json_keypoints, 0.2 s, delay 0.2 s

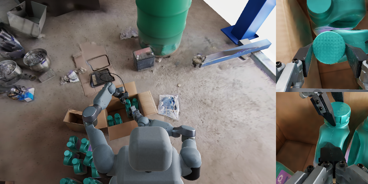R 564 151 205, 71 46 -54, 54 -84 -1, 0. L 629 169 217, 5 -43 -90, -100 -10 -1, 48. Camera -105 27 1610, 52 2 -86, 1 -100 -2
{"right": {"points": [478.6, 96.1, 270.0, 558.2, 159.4, 205.6, 568.9, 142.6, 205.4]}, "left": {"points": [623.6, 220.1, 325.0, 595.4, 165.7, 216.4, 663.0, 172.3, 216.7]}}

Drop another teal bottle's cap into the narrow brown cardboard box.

{"right": {"points": [476.2, 94.1, 261.4, 554.7, 156.4, 194.6, 565.4, 139.5, 194.5]}, "left": {"points": [619.5, 218.3, 324.7, 616.2, 165.9, 216.1, 640.7, 169.8, 216.3]}}
